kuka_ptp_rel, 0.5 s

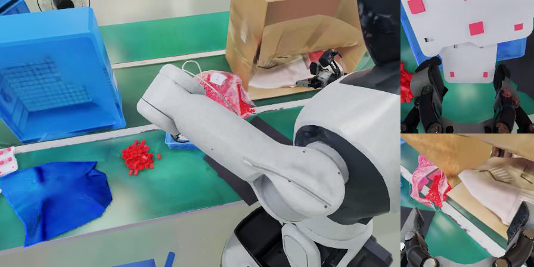R joints -119 -81 123 -126 -60 -34 22, 358 -348 215, 94 24 -24, 25 -97 -1, 120. L joints -25 -70 62 -89 -26 -1 -18, 470 159 101, 23 -22 -95, -73 -68 -3, 71. Camera -57 514 976, 46 -37 -81, -62 -79 0

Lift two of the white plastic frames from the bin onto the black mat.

L: PTP_REL {A1 -2.28, A2 1.03, A3 0.82, A4 -9.09, A5 3.47, A6 3.58, A7 3.16}
L: GRIP(44.6)
